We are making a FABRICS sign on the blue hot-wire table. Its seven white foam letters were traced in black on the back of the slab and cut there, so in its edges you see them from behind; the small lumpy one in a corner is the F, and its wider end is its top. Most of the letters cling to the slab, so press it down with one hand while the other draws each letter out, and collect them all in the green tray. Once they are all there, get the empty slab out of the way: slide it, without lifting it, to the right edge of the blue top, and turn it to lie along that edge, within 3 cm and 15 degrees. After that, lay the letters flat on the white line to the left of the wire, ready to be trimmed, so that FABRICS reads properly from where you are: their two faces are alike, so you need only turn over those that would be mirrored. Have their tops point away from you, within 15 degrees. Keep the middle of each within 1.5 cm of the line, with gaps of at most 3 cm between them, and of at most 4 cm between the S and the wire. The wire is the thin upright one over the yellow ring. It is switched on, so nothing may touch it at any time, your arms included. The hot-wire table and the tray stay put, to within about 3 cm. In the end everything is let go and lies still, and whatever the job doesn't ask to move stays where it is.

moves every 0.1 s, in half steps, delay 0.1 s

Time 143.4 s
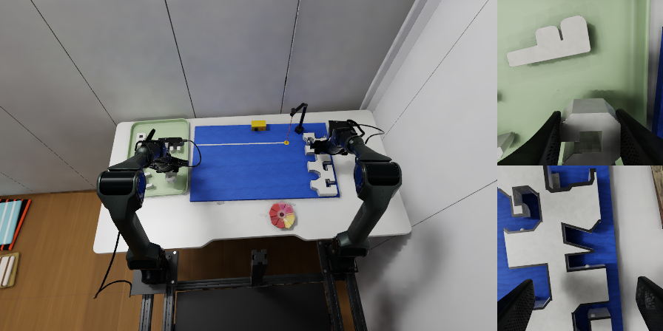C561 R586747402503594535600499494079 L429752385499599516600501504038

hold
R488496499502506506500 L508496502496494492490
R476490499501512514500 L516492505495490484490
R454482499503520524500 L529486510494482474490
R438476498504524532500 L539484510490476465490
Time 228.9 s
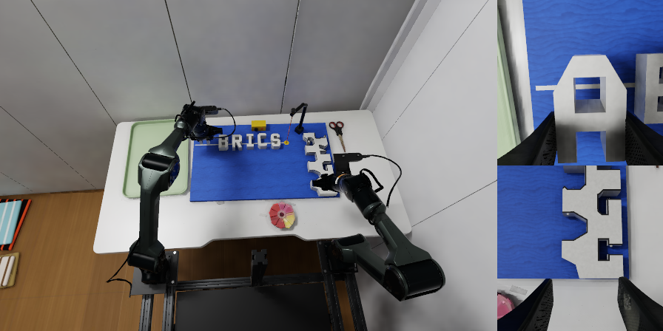C561 R577725359498586551600500505050 L462748419502598521600498502042

L518540499
L512540501
L506538504
L504538504
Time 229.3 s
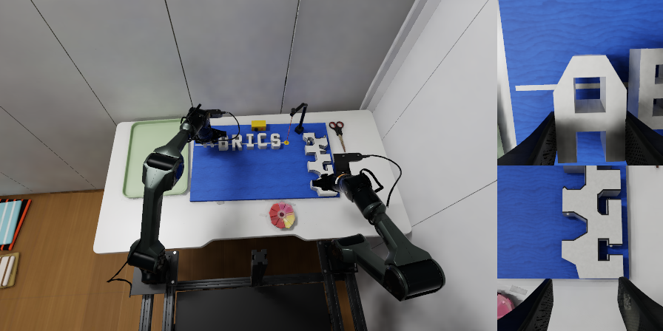C561 R577725359498586551600500505050 L464752418501598520600498503042

L502540500
L502538498
L502536496
L502536496
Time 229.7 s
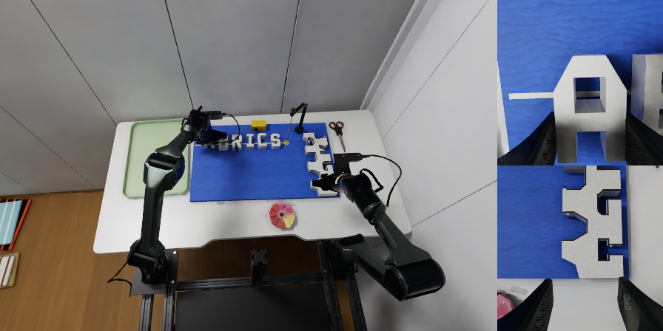C561 R577725359498586551600500505050 L464756419501598520600498503042

L502534496
L502530496
L502526496
L502522496
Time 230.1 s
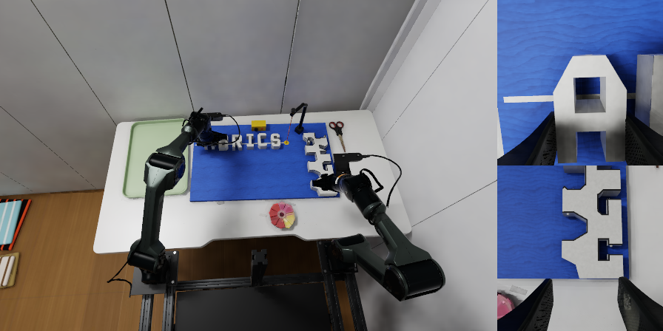C561 R577725359498586551600500505050 L464758419501598520600498503042

L502520496
L502520496
L502520496
L502516496
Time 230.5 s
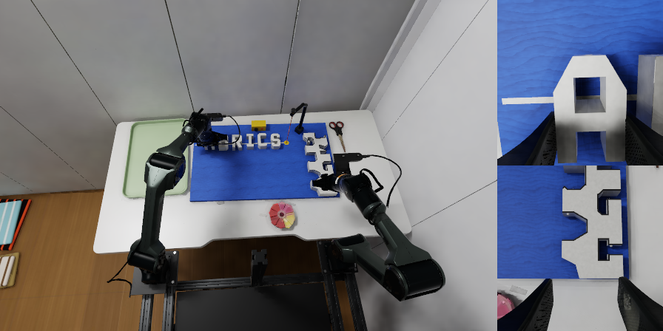C561 R577725359498586551600500505050 L464759419501598520600499503042

L500510498
hold
L500502500500500500514
L500502500500500500510
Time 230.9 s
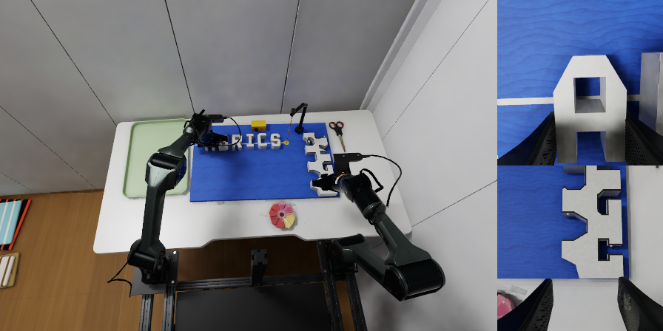C561 R577725359498586551600500505050 L465760419500598520600500502044

L500502500500500500507
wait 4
L500482498
L500464498
L496440496500502500500
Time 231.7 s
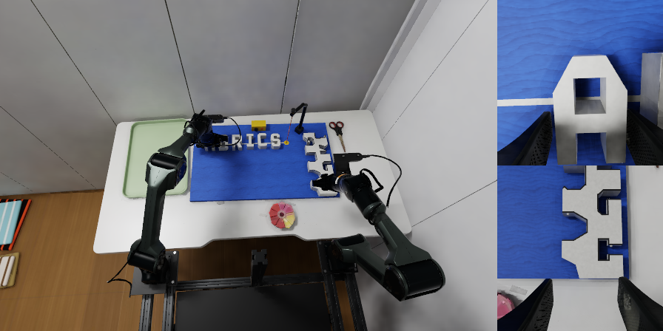C561 R577725359498586551600500505050 L465760418500598520600500502052

L494416498502504500500
L482418495504518498500
L471434488504532498500
L453456479502544500495
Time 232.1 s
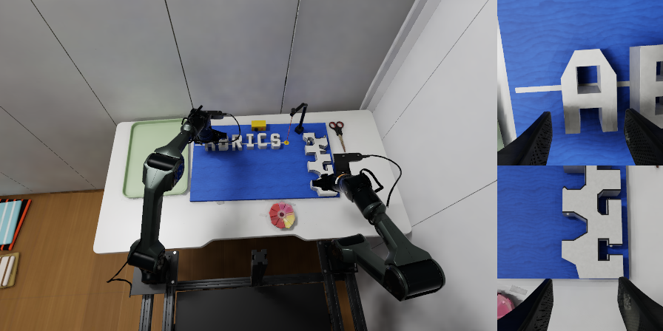C561 R577725359498586551600500505050 L463750417501598520600501494052

L441472474500548498495
L435478474502550498495
L431478474504550496500
L431480474506550496495
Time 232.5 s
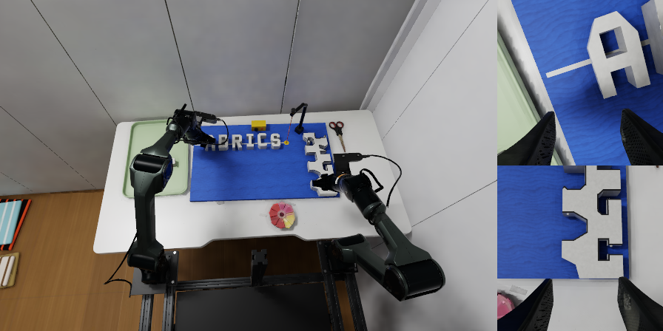C561 R577725359498586551600500505050 L453748412506598517594500467046

L432482472506550496500
L432484472506550496500
L432486472506550498500
L432490472506550498495
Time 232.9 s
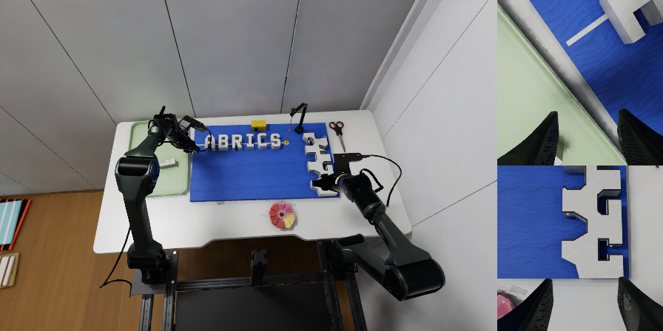C561 R577725359498586551600500505050 L441747406512598515581499442042

L432492472506550498495
L432496470504550496495
L432498468504550496500
L436500466502548496500
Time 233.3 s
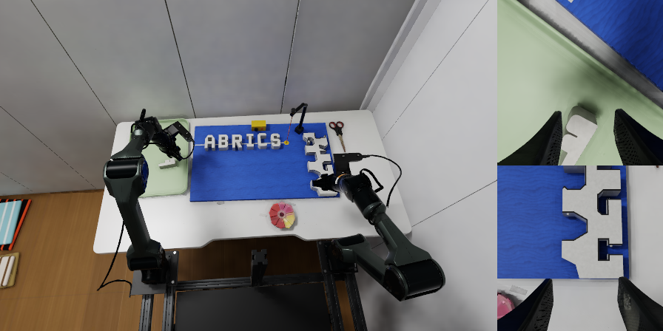C561 R577725359498586551600500505050 L429749402517598514562500422036

L446502469502544496500
L459500474500536496500
L469502476500532496500
L477504479498528496500
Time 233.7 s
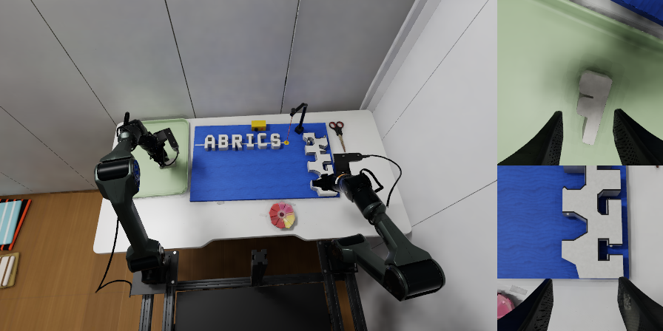C561 R577725359498586551600500505050 L420749399519597512543502410036

L481506481498524496500
L485508481496520496500
L489506485496516496500
L491506485496516494500
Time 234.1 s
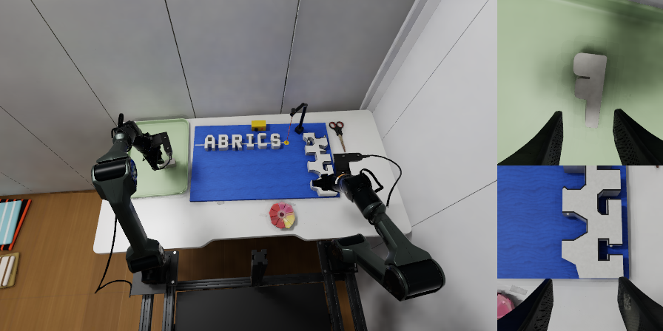C561 R577725359498586551600500505050 L417751397520597509531502405036

L491506487498516494500
L491506489498518496500
L492504492498514496500
L496500494498508496500
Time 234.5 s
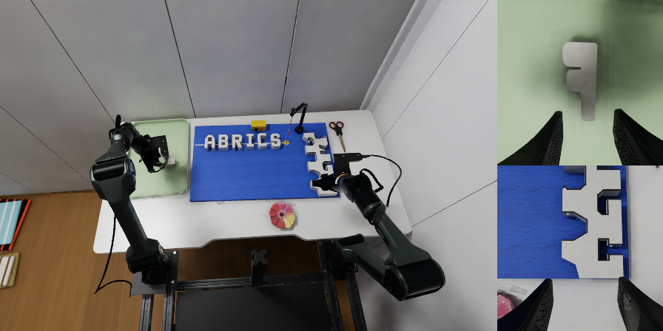C561 R577725359498586551600500505050 L415752395521597507523502403036

L498496496498504496500
L500496498
L502496498
L500496498
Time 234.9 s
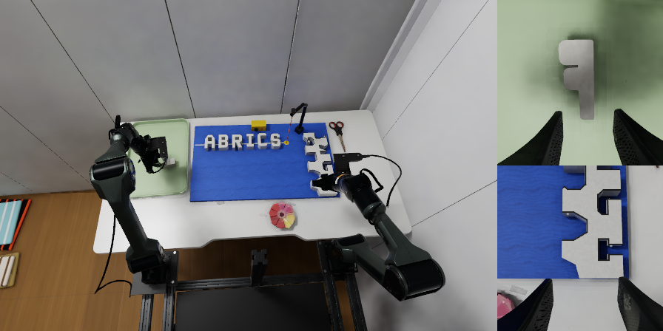C561 R577725359498586551600500505050 L415753395522597506521502402036

L502496496
L502496498
hold
hold
